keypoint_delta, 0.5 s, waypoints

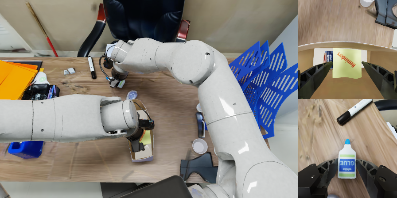R -157 755 453, -32 94 13, 41 1 91, 45. L -35 698 169, 20 98 4, 16 0 -99, 78. Camera 770, 0 90 43, 100 0 0

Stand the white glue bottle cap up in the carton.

R502486498520500540483499458 L498438501502499494501500503
